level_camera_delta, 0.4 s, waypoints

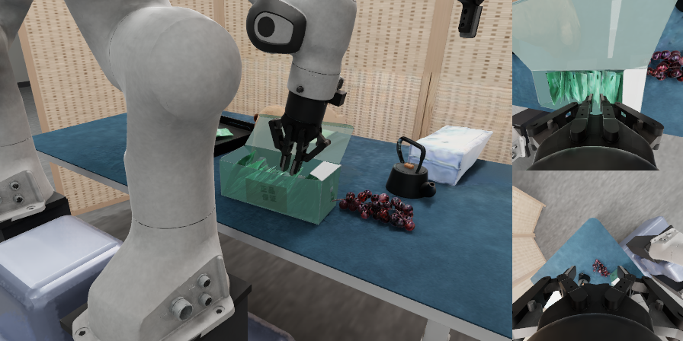R 318 28 517, -1 100 0, -98 -1 -22, 85. L 72 291 700, -18 98 12, 82 21 -53, 15. Camera 392, 0 40 92, 100 0 0

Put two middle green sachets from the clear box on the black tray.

R500500500 L510499492499501499499
